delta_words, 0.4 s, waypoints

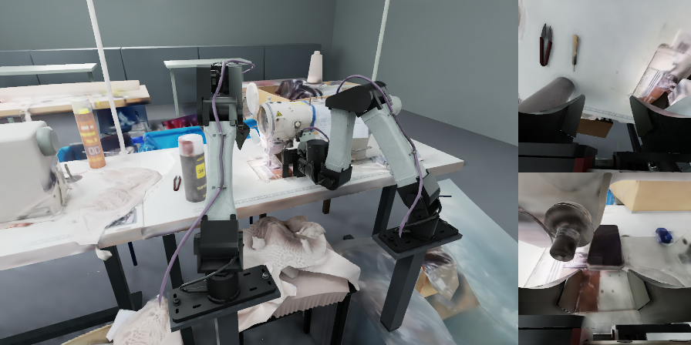R 127 462 960, -31 10 95, 95 -2 31, 86. L -106 364 883, -20 94 28, 80 0 60, 86. Camera 480, 0 46 89, 100 0 0

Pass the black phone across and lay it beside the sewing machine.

R right 1 away 4 tipaway 0 open 1 L down 5 near 1 tipnear 1 open 1
